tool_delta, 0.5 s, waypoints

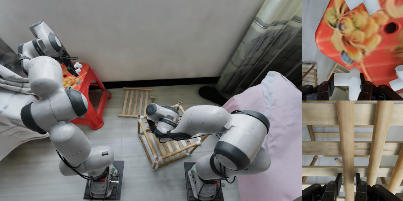R 142 1051 468, 37 92 15, -37 0 93, 30. L -493 800 732, 17 99 0, -45 8 89, 48. Camera 1345, 1 84 54, 100 -2 0

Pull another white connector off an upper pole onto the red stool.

R500500500500500500501 L524535503493513498460
